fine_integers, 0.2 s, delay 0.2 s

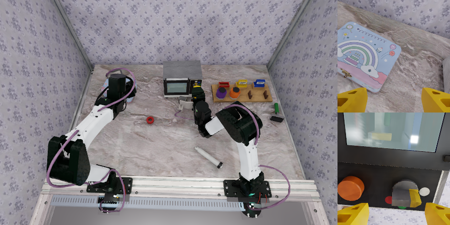R 458 -95 113, 100 6 -3, 2 8 100, 53. L 410 256 202, 84 8 -53, 23 -95 22, 50. Camera -167 13 906, 53 4 -85, 3 -100 -2
45760,-9477,11336,11357,13102,11792,5273,41020,25647,20231,26342,4813,14745,4984

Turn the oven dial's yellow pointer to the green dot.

47473,-9259,12197,11471,12577,11987,5358,41011,25650,20223,26355,4812,14737,5046
